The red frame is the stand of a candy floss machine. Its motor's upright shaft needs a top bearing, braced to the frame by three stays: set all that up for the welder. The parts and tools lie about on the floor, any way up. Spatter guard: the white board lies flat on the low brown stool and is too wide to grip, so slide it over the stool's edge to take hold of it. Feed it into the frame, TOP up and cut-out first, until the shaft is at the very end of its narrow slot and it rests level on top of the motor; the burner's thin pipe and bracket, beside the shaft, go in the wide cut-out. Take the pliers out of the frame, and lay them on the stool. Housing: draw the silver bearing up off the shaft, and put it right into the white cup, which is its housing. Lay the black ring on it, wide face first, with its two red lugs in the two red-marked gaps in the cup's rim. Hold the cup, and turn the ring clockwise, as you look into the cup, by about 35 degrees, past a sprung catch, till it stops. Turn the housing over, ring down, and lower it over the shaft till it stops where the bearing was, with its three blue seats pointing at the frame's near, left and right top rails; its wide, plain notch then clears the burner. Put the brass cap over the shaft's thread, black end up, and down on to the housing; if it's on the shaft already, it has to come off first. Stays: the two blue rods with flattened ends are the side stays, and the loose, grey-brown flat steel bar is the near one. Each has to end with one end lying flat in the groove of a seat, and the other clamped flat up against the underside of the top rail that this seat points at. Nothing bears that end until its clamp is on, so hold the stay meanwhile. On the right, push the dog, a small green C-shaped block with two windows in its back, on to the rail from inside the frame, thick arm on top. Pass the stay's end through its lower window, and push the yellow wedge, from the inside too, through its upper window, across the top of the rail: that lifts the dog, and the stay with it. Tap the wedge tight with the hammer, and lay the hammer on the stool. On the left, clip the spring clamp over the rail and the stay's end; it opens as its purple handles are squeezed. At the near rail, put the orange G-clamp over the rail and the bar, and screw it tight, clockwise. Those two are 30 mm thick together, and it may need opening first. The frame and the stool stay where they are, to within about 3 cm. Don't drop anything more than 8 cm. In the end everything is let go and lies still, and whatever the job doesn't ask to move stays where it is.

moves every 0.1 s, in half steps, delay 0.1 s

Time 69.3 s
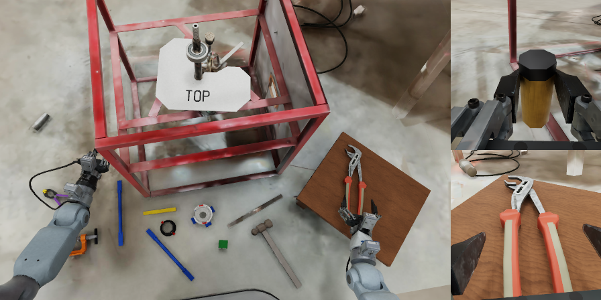C571 R636778299523533592597491479094e619688168 L404776349520517597598495481031e383704208

L493624445489488509490
L492596465493492505490
L496576481
L497560492
L495548495e547530514
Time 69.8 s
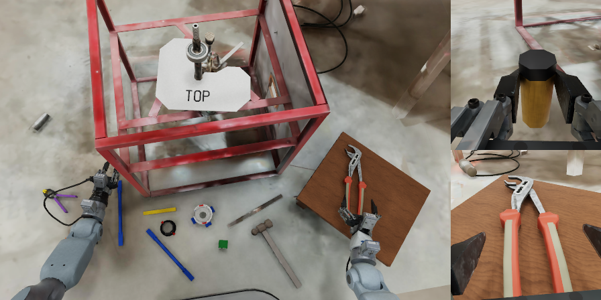C571 R636778299523533592597491479094e619688168 L404804339513523596599499487031e396717207

L494532497e537524507
L492524497
L495516495
L501510496
hold
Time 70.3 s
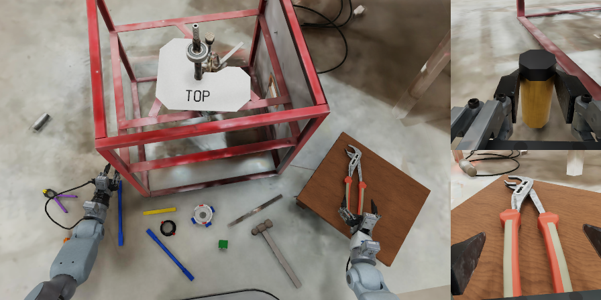C571 R636778299523533592597491479094e619688168 L403810339512524596599500488031e403721210

L506502499
L504502499
L504502499
L504502499
L504502499
L504502499
L504502499
L504502499
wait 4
L502506500
L502510500
L498510500
L494508501
L494508501
